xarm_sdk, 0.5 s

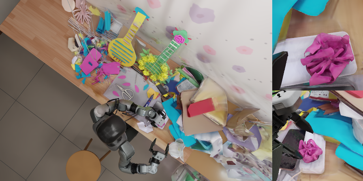R 175 -274 185, 88 40 -26, 40 -91 -6, 82. L 263 -189 76, 9 -72 -68, -99 -13 1, 80. Camera 219 21 1373, 5 6 -100, 74 -67 0
right.set_servo_cartesian([174.8, -273.8, 184.9, -166.7, -74.4, 10.8])
right.set_gripper_position(850)
left.set_servo_cartesian([262.6, -189.4, 75.8, 179.4, -46.9, -82.3])
left.set_gripper_position(831)

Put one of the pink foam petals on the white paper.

right.set_servo_cartesian([174.7, -273.7, 185.0, -166.7, -74.4, 10.8])
left.set_servo_cartesian([266.1, -188.5, 81.9, 178.9, -48.4, -82.0])
left.set_gripper_position(834)
